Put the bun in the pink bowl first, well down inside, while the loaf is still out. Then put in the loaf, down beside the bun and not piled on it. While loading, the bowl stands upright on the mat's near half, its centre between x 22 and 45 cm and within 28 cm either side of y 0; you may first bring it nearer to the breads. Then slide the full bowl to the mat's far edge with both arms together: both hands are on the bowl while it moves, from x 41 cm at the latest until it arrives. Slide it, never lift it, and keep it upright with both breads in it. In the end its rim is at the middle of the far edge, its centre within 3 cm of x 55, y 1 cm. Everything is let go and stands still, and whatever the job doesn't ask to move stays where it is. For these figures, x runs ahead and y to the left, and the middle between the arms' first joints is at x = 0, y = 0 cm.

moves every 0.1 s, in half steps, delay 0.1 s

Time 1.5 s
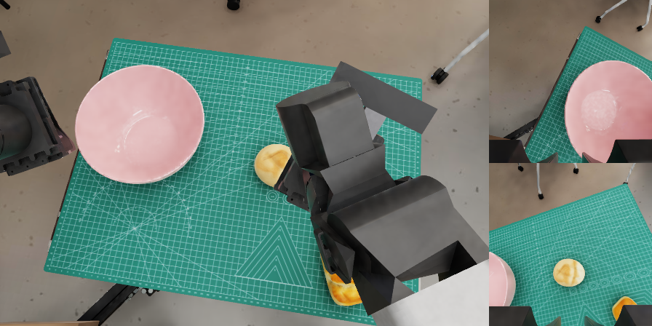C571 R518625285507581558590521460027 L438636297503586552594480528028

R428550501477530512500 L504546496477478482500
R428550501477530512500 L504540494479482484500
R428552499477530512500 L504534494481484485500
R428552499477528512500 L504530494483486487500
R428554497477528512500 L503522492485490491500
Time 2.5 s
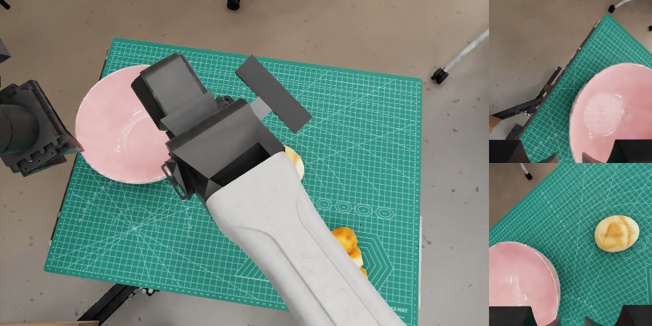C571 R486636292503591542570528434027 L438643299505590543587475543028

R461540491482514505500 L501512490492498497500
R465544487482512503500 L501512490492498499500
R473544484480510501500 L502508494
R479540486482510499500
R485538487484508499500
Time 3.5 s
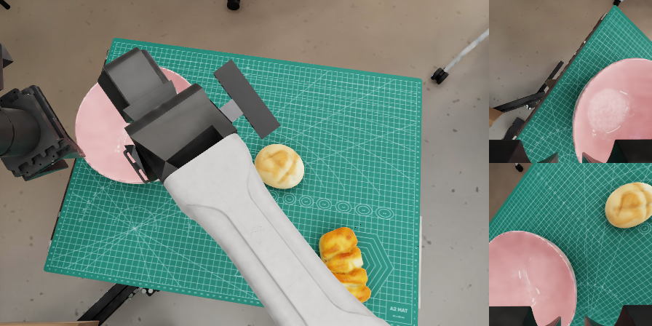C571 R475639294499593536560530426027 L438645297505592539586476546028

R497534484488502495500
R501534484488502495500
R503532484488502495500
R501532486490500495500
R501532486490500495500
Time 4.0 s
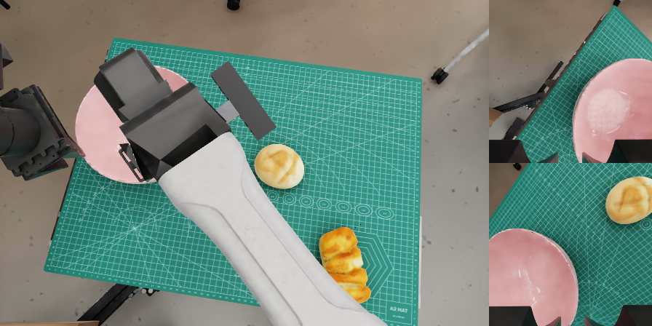C571 R474640293499594535559529425027 L438645297505592539586476546028

R501530488490500495500
R501520490492500497500
R502508494
hold
R500492502
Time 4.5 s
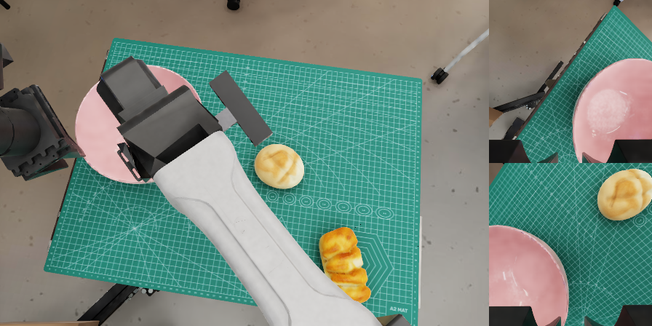C571 R475645291502595530560523423027 L438645297505592539586476546028

R500492502
R500492502
R500492504
R500492504
R500492504
R500494502
R500494502
R500496502
R499510508 L503512508
R495524512 L505526516
R494544521 L506542524
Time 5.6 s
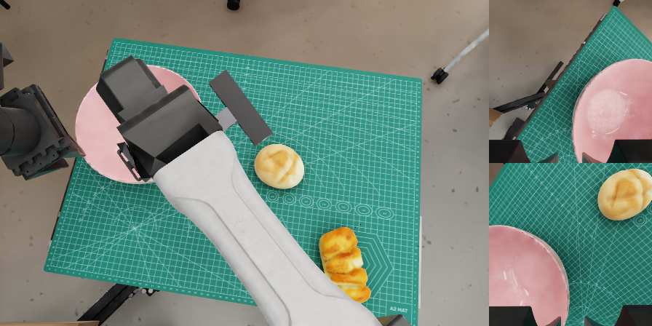C571 R474645292501595530560523423027 L438645298505592539586476546028

R494564523 L504554528
R497576518 L506550522
R503580516496500494500 L505544516
R505574514496500494500 L505536508
R505566514 L504536502
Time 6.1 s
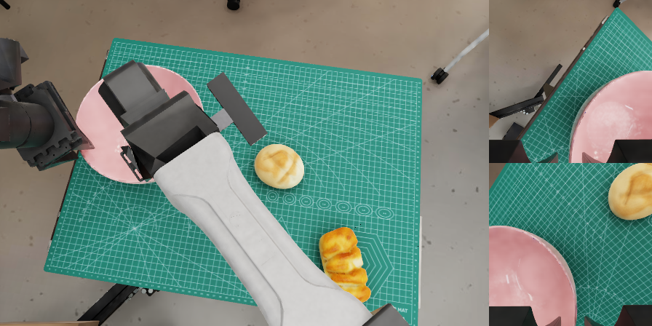C571 R472650295500595532559526424027 L438653304505591540586475545028

R507554510498498496479 L504530496498500500479
R509546507496498496479 L505526490496500500479
R510542503496498494492 L505520486496500500491
R508538503496498494500 L507516487
R508538503496498494500 L507516487
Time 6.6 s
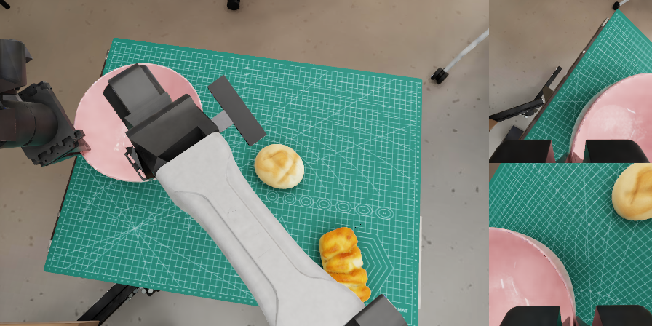C571 R472652295499595532559527424005 L438655305505591541586475545004

R508538503496498494500 L507516487
R510534501496500494500 L509512483
R512530497496500494500 L509504481
R517522483 L516500475
R524514472 L520498468
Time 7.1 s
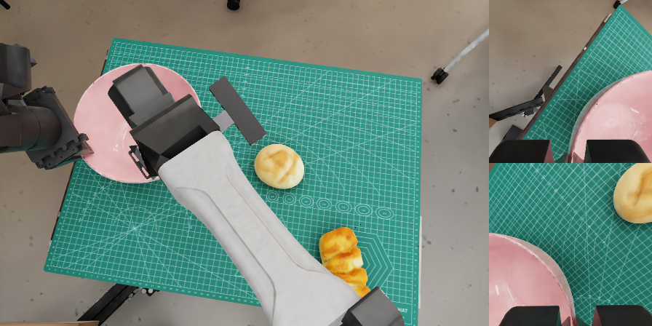C571 R473655296500595532559526424005 L439656304505591541586475545005

R537506457 L531498454
R544500447 L538500445
R559498429496500494500 L551502432494500496500
R568494417493500492500 L560504421492502495500
R568490415491500491500 L560506423492502495500
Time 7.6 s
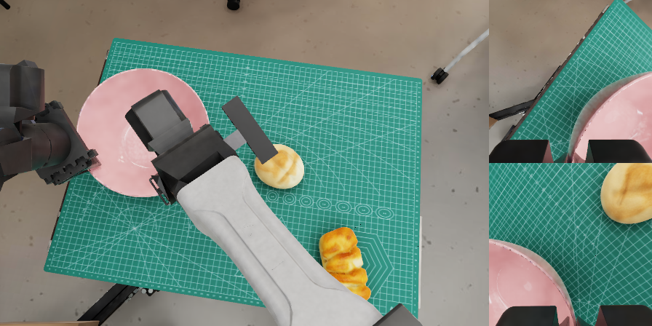C571 R477658291497594535559530425008 L443656298503590543586476545006

R562488421491500491500 L553506430492500495500
R548490438491500493500 L536502447494498494500
R538490449491500493500 L527504458494500496500
R525490464491500493500 L514504473494500496500
R518490473491500493500 L507504483492502497500
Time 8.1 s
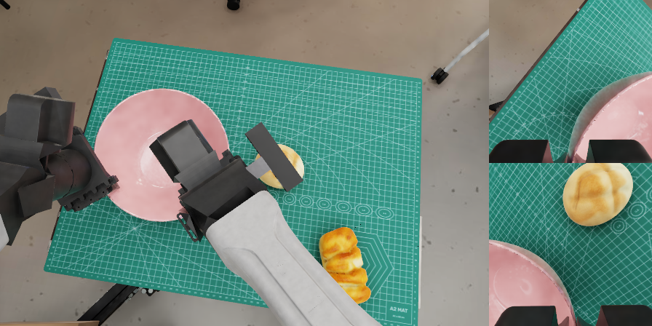C571 R484659284498594535559529425008 L450656290503590543585475546006

R518488473491500493522 L507504483492502497524
R518488473491500493522 L507502485492502497523
R516488475491500493514 L505502486492502497514
R511486481494500496500 L501502486494502498500
R511484483496500496500 L501500486494502498500
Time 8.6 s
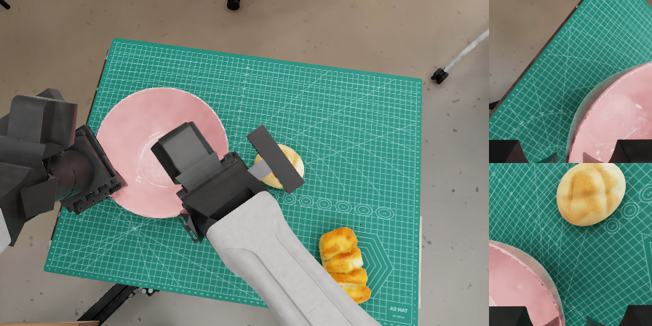C571 R485659282500595533559526424031 L451657289504591542585475545030

R507484487 L499500488494500498500
R503482492 L499500488
R500480498 L497498492
R496462498 L495480490
R494446496506500504500 L495464488
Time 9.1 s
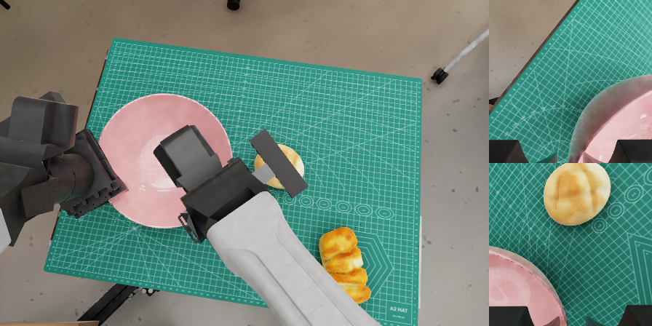C571 R487659279503596529560521423030 L451657287505592539586476546030

R491428491 L495436482
R491418485 L495410482506500500500
R493428481 L495406488510500499500
R494442478 L493420488508500499500
R499468486 L493452488
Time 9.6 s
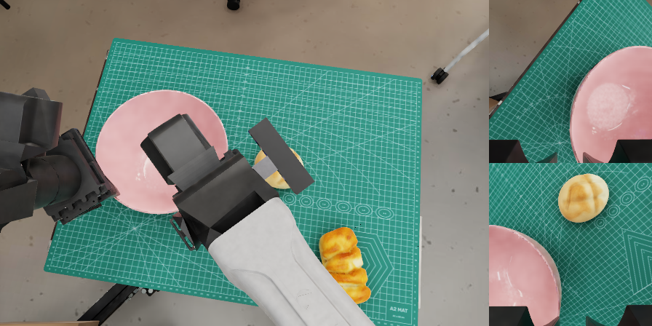C571 R486645277501595532560525424030 L451647284505592539586476546030

R500488494 L495476490
L498484498
R494498504 L498482504
R491498509 L499480508506500500500
R491498511 L499480510508500499500
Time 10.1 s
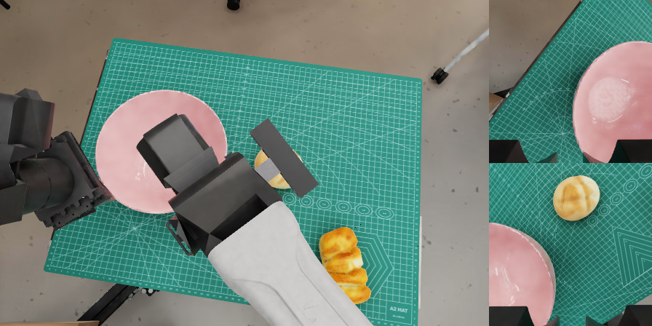C571 R487643275502596529561522424030 L450645281505593536586477546030

R491498509 L501480512508500499500
R491498509 L501484510508500499500
R491498509 L501490508
R493498509 L498496504
R494498506 L498500504
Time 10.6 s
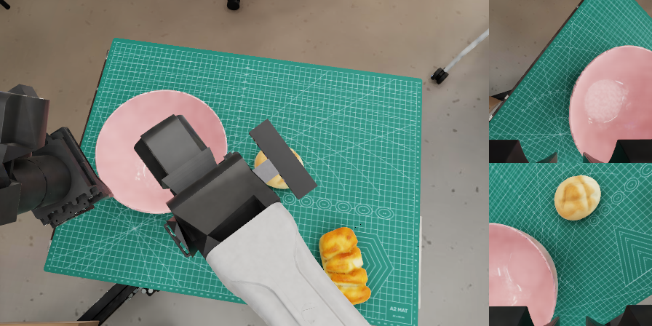C571 R486643275502595531560523423030 L450643282505592539586476546030

R498502504 L498500504
L498500504
R502504500 L498500504
R502504498 L498500504
R502504498
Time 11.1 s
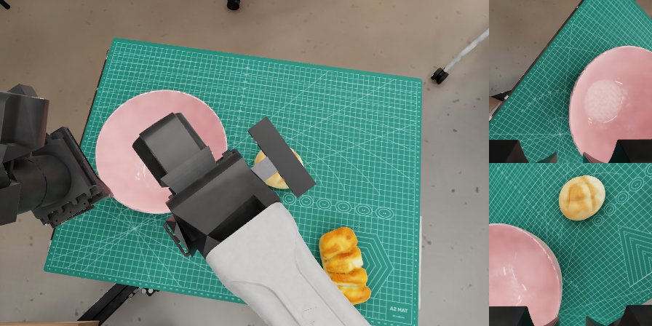C571 R485642276501595532559525423030 L450643282505592539586475546030

R502504498
R502504498
R502504498
R502504498
R502504498
R517506491498494496540
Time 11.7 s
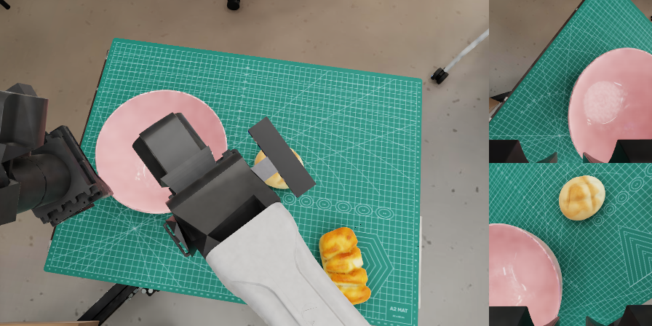C571 R485642276501595532559525423030 L450643282505592540585475546030

R531508486500486494540
R556510472501474490530 L508498501500508502540
R578506464503466490509 L514496503500516504540
R566494475506470494500 L516494505500516504531
R563490481508466495500 L525492506500524504510
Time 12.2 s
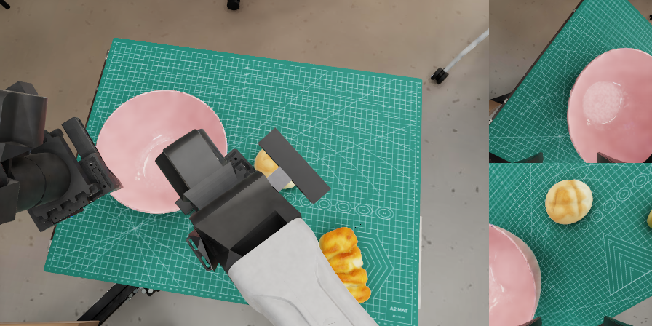C571 R494645271503595530568520429073 L450642283506591541587475543068

R561494479510460493500 L535494505500534506500
R554502474506464494500 L534500501498534506500
R564504471505462492500 L538498499497538508500
R566502471506458494500 L540496499497542508500
R558504474506462494500 L536498497497536508500
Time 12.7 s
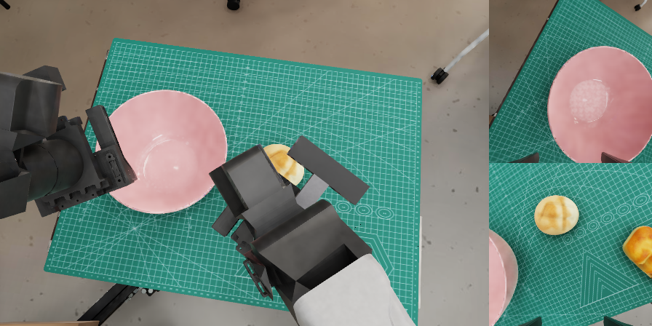C571 R506645267502594534581518444073 L455638286510589544594477526073

R562502471506460494500 L538500495497540508500
R564504471506456494500 L540500493495542510500
R556506472504462494500 L536502493493538509500
R562506469503460492500 L538500493495540508500
R564508469505456492500 L537500491493542511500
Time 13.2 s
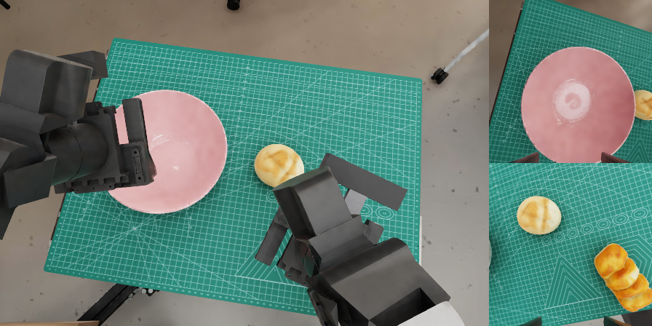C571 R520646261501593536591514462073 L462635289515588545598481503073

R558510470503460492500 L533504489493538509500
R564508467503458492500 L537504491493540511500
R564508469505454492500 L537504489493542511500
R558510470503460492500 L533504489493538511500
R562510467503458490500 L537504491495540510500
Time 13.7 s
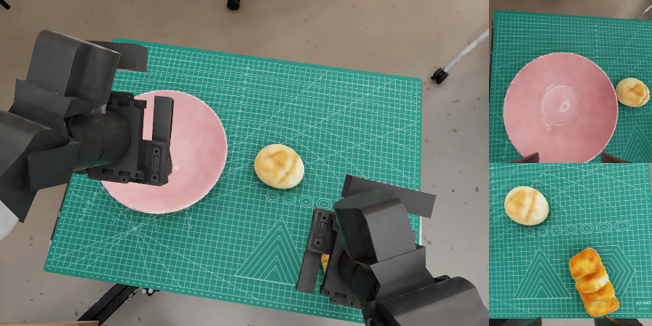C571 R533647256498592538598509482073 L468632291521588543597486481073

R564512467503454490500 L539506491493544511500
R556512468503460492500 L535510491493538511500
R558512466503458492500 L541512491493544511500
R554512468503456492500 L543512491493548513500
R550514468502458494500 L550514494495554514500
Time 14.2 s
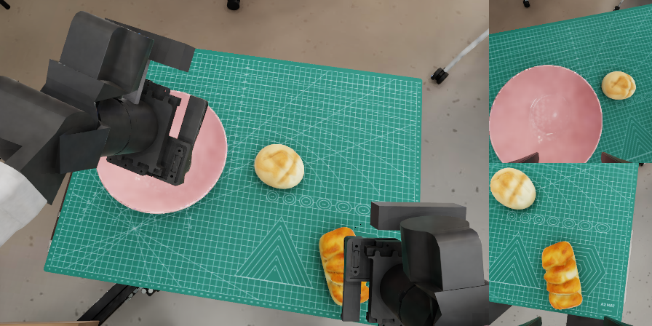C571 R546648251496592540600503502073 L475630293526588540591492459073

R544512473502464494500 L554518496497556514500
R521510480500470496500 L552524492495558516500
R505510484498478498500 L550530492495558516500
R497510484496486500500 L550534494495558516500
R495510484496490502500 L548538492497558516500
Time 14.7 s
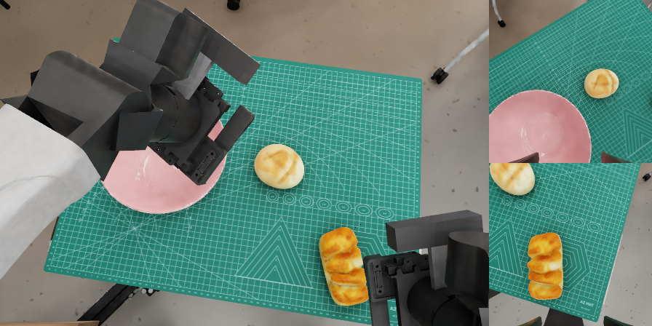C571 R553648249494591542599499516073 L485630296531589534573500431073

R495510484496494502500 L546542493497558516500
R495510484496494502500 L546544493497558516500
R497510486 L546546495497560514500
R497506492 L546548495497560514500
R500502494 L544550495497560516500
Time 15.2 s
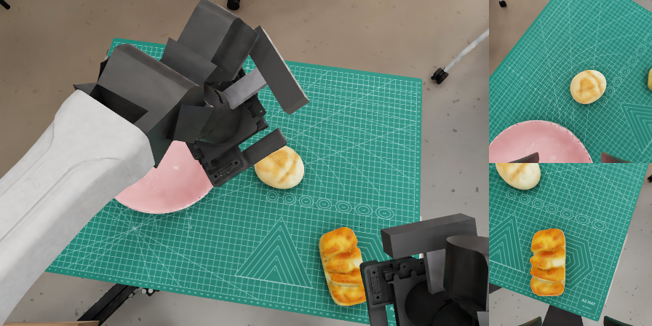C571 R552650247492591540598500520073 L493635298534590526545508411073

L544550493497560516500
L544550493497560516500
L543552491497560516500
L541552491497560516500
L541554489497560516500
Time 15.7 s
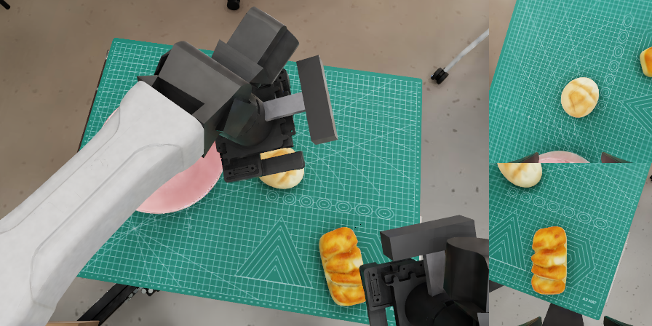C571 R552650247492591540598500520073 L502641301535592518512514402073

L539552489497558516500
L535550487497552514500
L529544486495544512500
L523540484495538512500
L519536485495532510500
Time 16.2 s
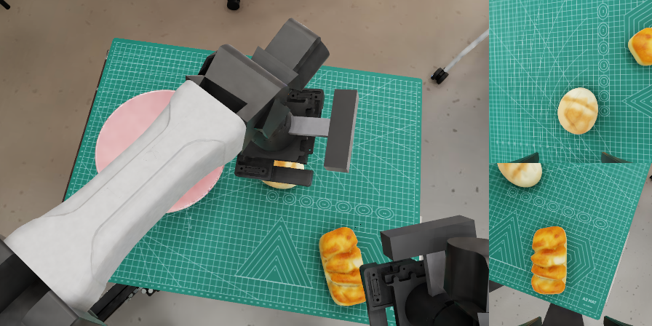C571 R552650247492591540598500520073 L509646303533594511481518403073

L517536483493528511500
L517538481493526511500
L515536481491520509500
L512536479491520509500
L514536479491520511500
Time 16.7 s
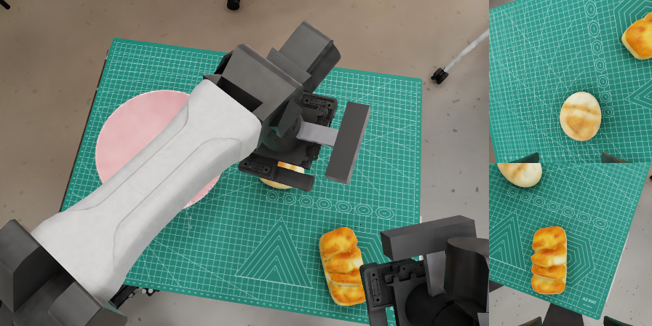C571 R552650247492591540598500520073 L511648304532594508467519408073

L513534481491518509500
L510534479491514509500
L504532476491510509500
L502530476490506507500
L502528478490504507500
